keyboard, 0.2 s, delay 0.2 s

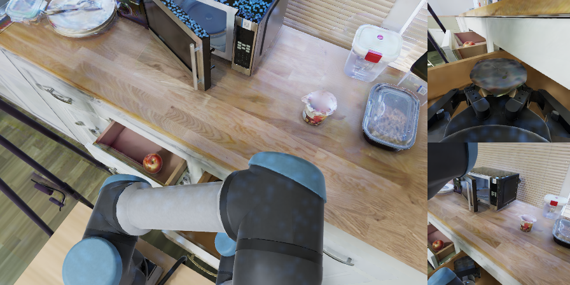R 24 1021 305, -41 47 78, 88 0 47, 85. Camera 879, 0 89 46, 100 0 0

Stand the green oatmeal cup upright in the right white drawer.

> d1 f1 w4 e1
